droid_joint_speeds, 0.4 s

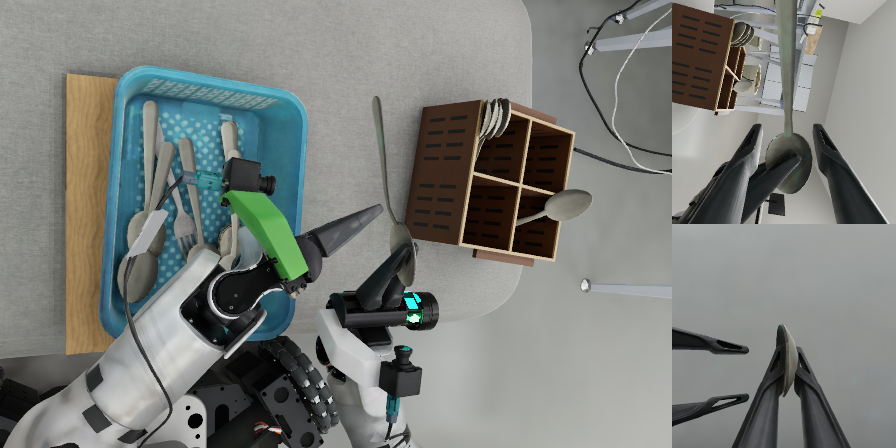R joints 4 -9 19 -16 5 -24 -43, 248 -135 249, 74 -6 67, -7 -100 -2, 7. L joints -33 1 -36 -5 -117 28 18, 291 -87 238, 42 -91 -4, 19 4 98, 35. Camera 312 193 716, -5 -47 -88, -1 -88 48

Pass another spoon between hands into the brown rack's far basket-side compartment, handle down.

[0.34, -0.90, -0.83, -1.28, 0.33, 0.15, 2.20, 1.00, -0.19, 0.36, -0.47, -0.11, 0.45, -0.23, 0.07, 0.15]
